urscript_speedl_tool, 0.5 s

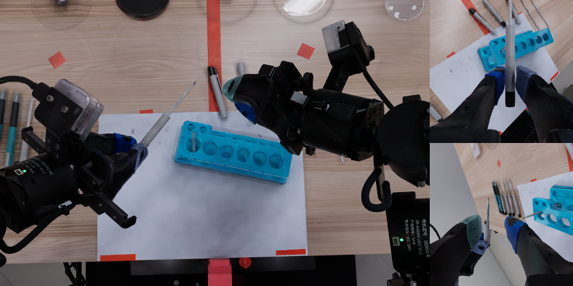R 25 514 120, -76 56 34, 48 83 -28, 23. L -83 526 64, 64 67 38, 74 -38 -56, 9. Camera 698, 0 99 13, 100 0 0

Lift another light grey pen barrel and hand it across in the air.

speedl(in_tool([0.055, 0.057, 0.059, -0.55, -0.02, -0.43]), a=5) # right
rq_move(190) # right
speedl(in_tool([-0.068, -0.081, 0.003, 0.62, 0.12, -0.19]), a=5) # left
rq_move(255) # left
